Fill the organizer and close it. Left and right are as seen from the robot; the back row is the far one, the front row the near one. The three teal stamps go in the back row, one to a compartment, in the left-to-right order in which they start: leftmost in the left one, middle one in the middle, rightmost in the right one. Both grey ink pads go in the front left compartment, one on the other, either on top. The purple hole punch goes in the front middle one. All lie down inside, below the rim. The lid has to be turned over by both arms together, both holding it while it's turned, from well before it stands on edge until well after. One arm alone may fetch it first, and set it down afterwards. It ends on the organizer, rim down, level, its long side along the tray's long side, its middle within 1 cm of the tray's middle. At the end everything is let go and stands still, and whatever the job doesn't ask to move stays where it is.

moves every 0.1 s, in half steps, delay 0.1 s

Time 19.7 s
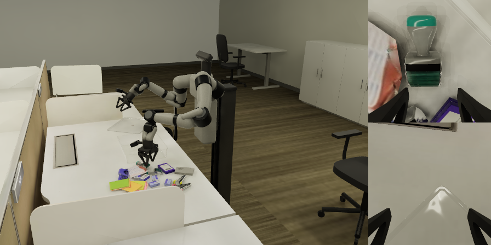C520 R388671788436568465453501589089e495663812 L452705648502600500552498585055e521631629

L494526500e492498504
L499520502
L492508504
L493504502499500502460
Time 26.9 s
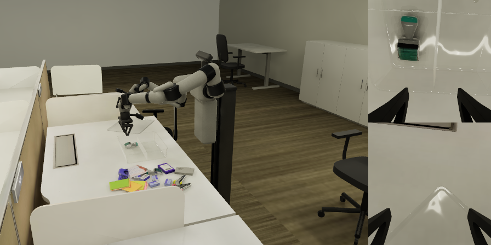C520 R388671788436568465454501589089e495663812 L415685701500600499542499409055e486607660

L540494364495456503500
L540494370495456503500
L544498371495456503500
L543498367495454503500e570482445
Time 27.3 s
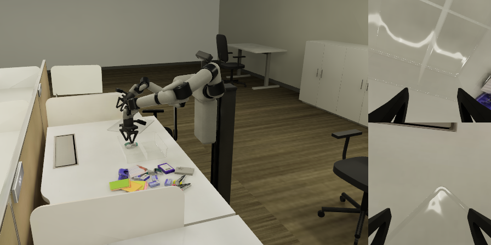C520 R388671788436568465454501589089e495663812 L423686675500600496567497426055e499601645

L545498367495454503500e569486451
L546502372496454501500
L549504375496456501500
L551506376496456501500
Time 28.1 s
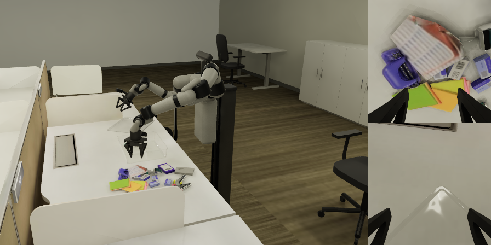C520 R388671788436568465454501589089e495663812 L439686626501600490597497477055e520596632

L549504375496454501500
L544500378497454501500
L547502374497454501500
L551506376496456501500e515520486
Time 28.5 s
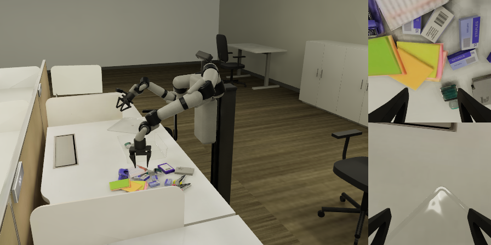C520 R388671788436568465454501589089e495663812 L448687601503599488600498508055e525597630

L552508378496456501500e509526486
L558510380496456499500
L543510426499472497500
L518504478499490496500
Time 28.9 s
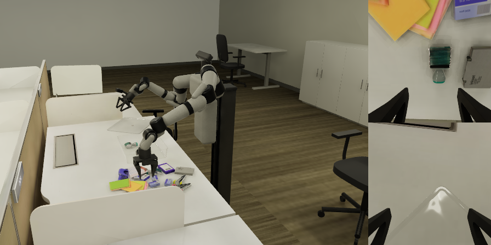C520 R388671788436568465453501589089e495663812 L457688577504599487593501536055e526602628

L495500509
L494498506
L500496500
L503494499
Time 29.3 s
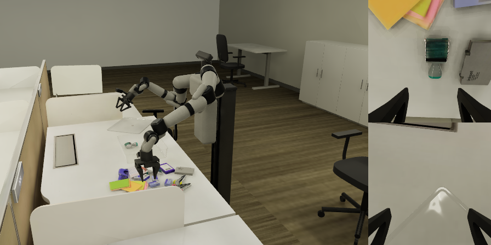C520 R388671787436568465453501588089e494663812 L458689576506599487593499538055e525603628

L503496499
hold
hold
L501532511500504500500
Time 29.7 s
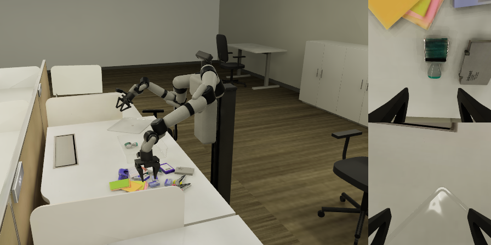C520 R388671787436568465453501588089e494663812 L458689576506599487592499538055e525603628

L503568522500508500500
L504588520502506501500
L506592519
L504564508
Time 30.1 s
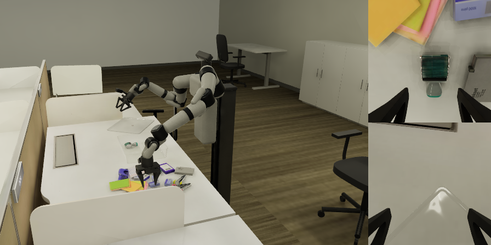C520 R388671787436568465453501588089e494663812 L459700579506599487594499535055e524607628

L499540502
L496522499
L496516501
L497510503500502500460
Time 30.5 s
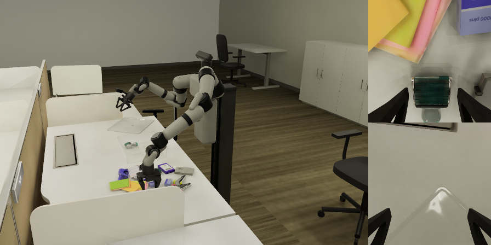C520 R388671788436568465453501588089e494663812 L459708579506599487593499536055e522612628

L501506503500502500460
L499502502500502500460
L500500500500502500465
L500500500499502502465
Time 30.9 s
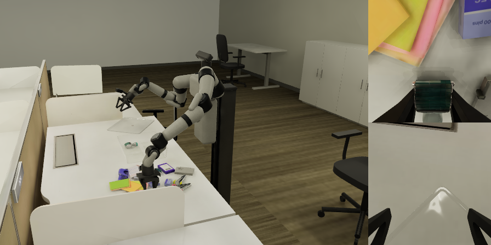C520 R388671788436568465453501588089e494663812 L459709579506599487594499535036e521613628

L499500502500502500465
L500448500
L500394500
L489362513499508504490
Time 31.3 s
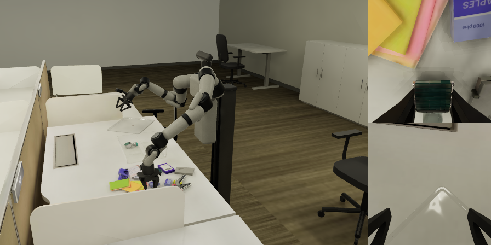C520 R388671788436568465453501588089e494663812 L460706581508599488594497533036e523610628

L482356523496516507490
L480420573499536502490
L476470606500552500490
L470502629501562498490
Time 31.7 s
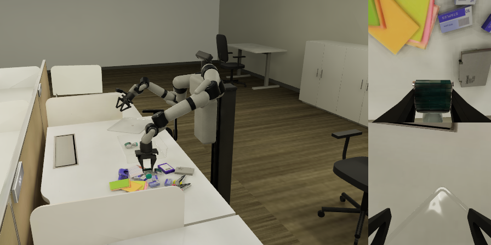C520 R388671787436568465453501588089e494663812 L456684590503599486599500516036e531597628

L466500623500560500490e509494499
L461492620499558504490e501498498
L466498623501558503490
L472506625502560501490
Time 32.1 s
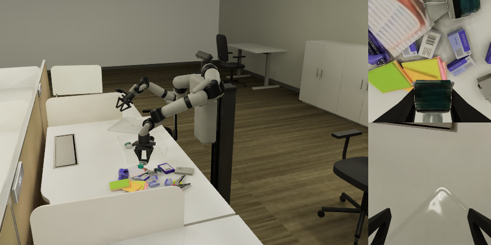C520 R388671788436568465453501588089e494663812 L449686616497599486596499473036e531596629

L466504630502560501490
L461498632501560503490
L463500631500560500490
L465502632500562500490
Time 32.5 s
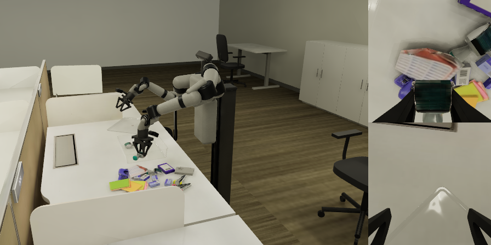C520 R388671788436568465453501588089e494663812 L443687641492599489577499437036e525597630

L465502634502562501490
L465502634502562501490
L465502634502560501490e434536527
L475498582501536503490e459526516
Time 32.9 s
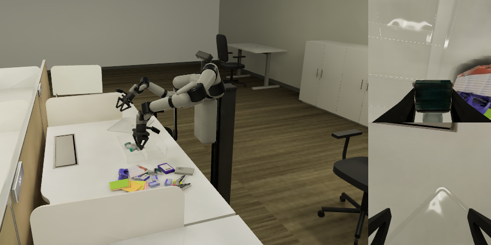C520 R388671788436568465453501588089e494663812 L437688667489599493543499410036e514601634

L494502530502510501490
L504504493
L504502493
L503502497
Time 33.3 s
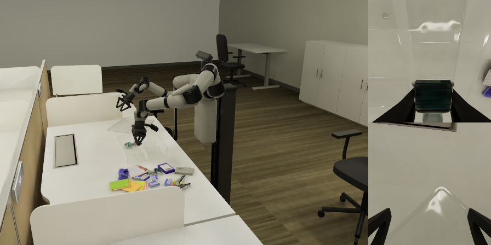C520 R388671788435568465454501589089e495663812 L434688675486599496533501406036e510604636

L503502497
hold
hold
hold
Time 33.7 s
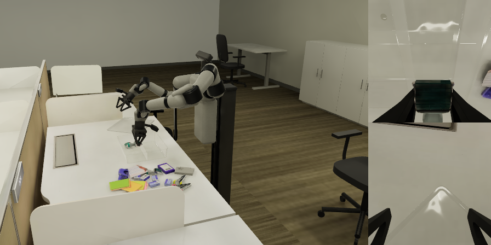C520 R388671788435568465454501589089e495663812 L434688675487599496533500406036e510605636

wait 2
L502528501
L502556501
L506578502
L503578509
L499556508
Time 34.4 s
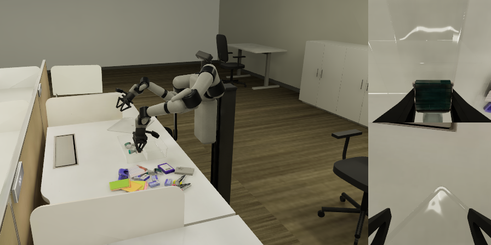C520 R388671788436568465454501589089e495663812 L435699673487599494533499406036e509610636

L498540508
L496522507
L494510504
L496502505500500500514
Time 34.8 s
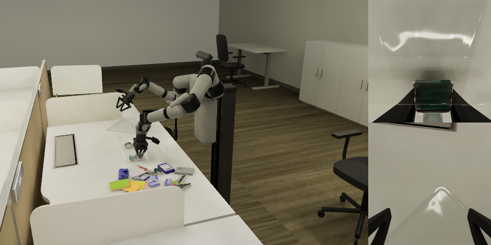C520 R388671788436568465454501589089e495663812 L435707674487599495533499406036e507615637

L497500503500500500512
L496498505502500501511
L497498503
L497498501
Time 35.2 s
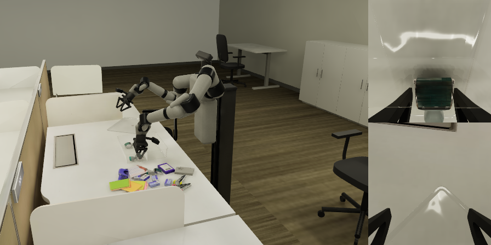C520 R388671788436568465454501589089e495663812 L435708674487599495533499406046e507615637

L497498503
L497498503
L499498504
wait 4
L500446500
L498394499
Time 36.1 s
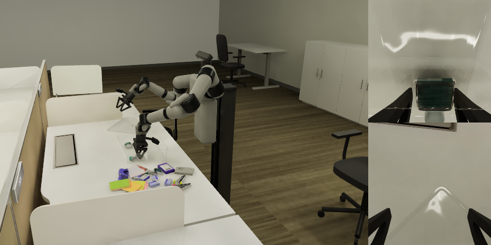C520 R388671788436568465454501589089e495663812 L435707675488599496533500406046e507614637

L500366479497494501532
L502370456497486503532
L533430418498468499519
L549476388501454498500
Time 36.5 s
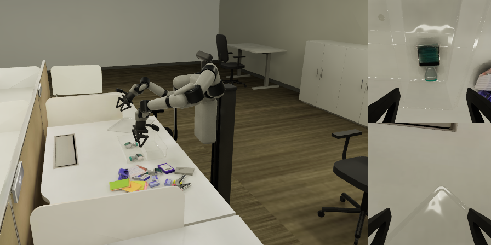C520 R388671788436568465454501589089e495663812 L436685671487599496540502408076e514602634

L563506371501444496500
L564508374501444496500
L561504383503446497500
L561506383505446497500
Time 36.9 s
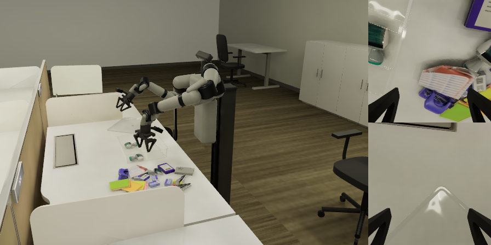C520 R388671788436568465454501589089e495663812 L447685648491599493570502429077e528596630

L562508381505446497500
L563508377503446497500
L562508379503446497500
L564508382505446497500
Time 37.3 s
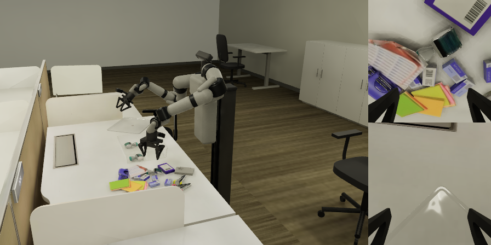C520 R388671788436568465454501589089e495663812 L458686625494600495591503459077e539593628

L564508380505446497500
L562506379503444497500
L557502382503444497500
L558504386503446497500e513514492
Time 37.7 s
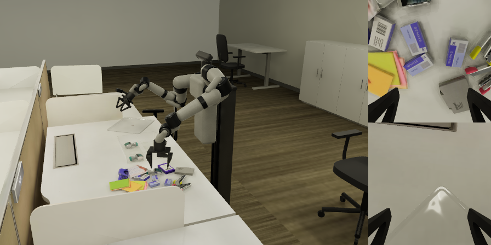C520 R388671788436568465454501589089e495663812 L470688601498600497600502497077e544593628

L560506385504448495500e508518490
L569514386506446494500
L551514433504468495500
L519506481501490498500
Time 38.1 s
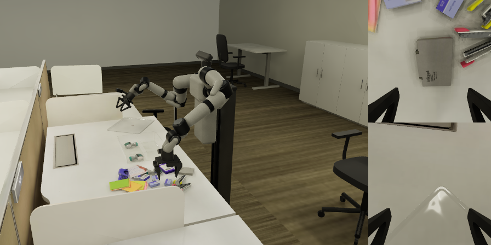C520 R388671788436568465453501589089e495663812 L482690578501600499595500532077e545596626

L493498508
L494494504
L497494503
L497494503
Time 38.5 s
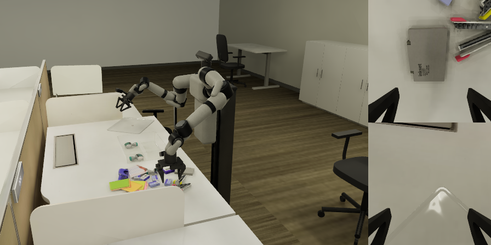C520 R388671788436568465453501588089e494663812 L484691577502600499594499535077e546597626

L497494501
L499496497
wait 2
L493534502
L486570504
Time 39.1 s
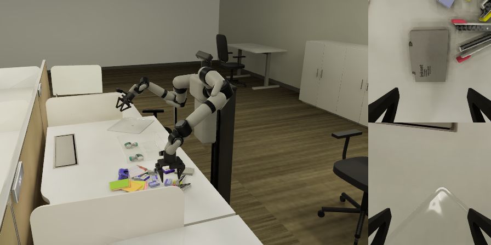C520 R388671788436568465453501588089e494663812 L483691578501600499594500534077e545598626

L489590507
L498590508503500497500
L501564503
L500542500
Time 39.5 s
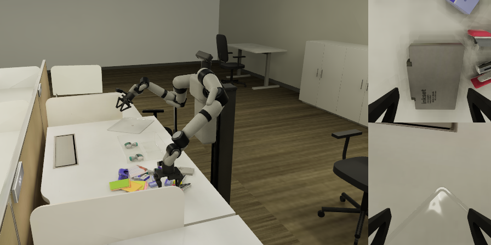C520 R388671788436568465453501588089e494663812 L481706578501600500594499535077e540605624

L500526500
L500518500
L499510502500502500460
L500504500500502500460
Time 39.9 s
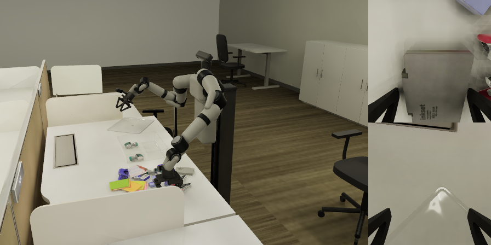C520 R388671788436568465453501588089e494663812 L481710578501600500593499536070e538608624

L501502498500500500460
L501502498500500500460
L500502500500502500460
L502502501500502500460
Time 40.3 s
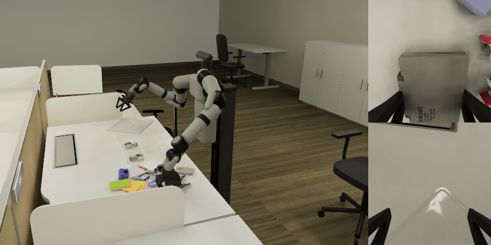C520 R388671788436568465453501588089e494663812 L480710578501600500593499536060e538608624

L502450501
L502400501
L494366511497506501490
L487362519497512503490
